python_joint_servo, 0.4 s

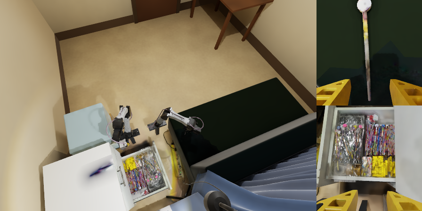R joints -26 63 94 -90 -15 -22, 199 -209 525, 57 1 -82, 1 -100 -1, 30. L joints 42 106 100 -88 -16 -95, 209 418 366, -24 17 -96, 67 74 -4, 41. Camera 609 -64 1914, -43 17 -89, 36 93 0
right.servo_j([-0.450, 1.092, 1.643, -1.565, -0.253, -0.376])
right.gripper.move(0.030)
left.servo_j([0.739, 1.849, 1.746, -1.535, -0.287, -1.665])
left.gripper.move(0.041)

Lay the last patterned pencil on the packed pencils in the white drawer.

left.servo_j([0.781, 1.800, 1.673, -1.485, -0.293, -1.657])
